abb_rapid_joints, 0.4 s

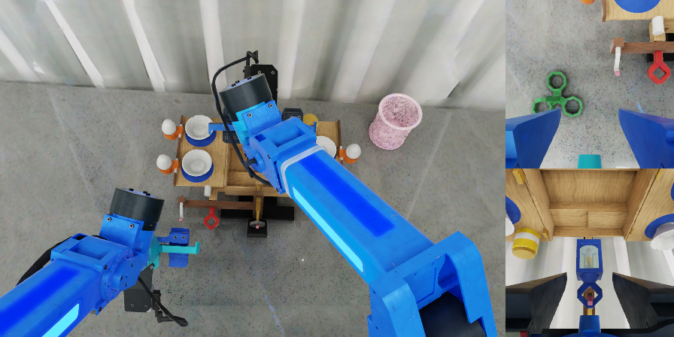R joints 30 128 101 -22 18 23, 532 -13 181, 68 1 -74, 1 100 2, 54. L joints -16 95 45 -19 -6 168, 330 169 113, 38 0 -92, -4 -100 -1, 62. Camera 145 4 802, 42 0 -91, 1 -100 1
T_ROB_R: MoveAbsJ [30.3,128.0,100.8,-22.4,18.2,23.1], vmax, fine, tool0;
T_ROB_R: g_MoveTo 53.6;
T_ROB_L: MoveAbsJ [-15.6,94.5,45.4,-18.7,-6.4,168.0], vmax, fine, tool0;
T_ROB_L: g_MoveTo 61.6;

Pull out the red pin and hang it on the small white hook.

T_ROB_R: MoveAbsJ [31.0,124.0,97.7,-23.8,18.2,23.8], vmax, fine, tool0;
T_ROB_R: g_MoveTo 54.4;
T_ROB_L: MoveAbsJ [-21.0,93.8,40.1,-6.8,-10.5,164.2], vmax, fine, tool0;
T_ROB_L: g_MoveTo 51.4;
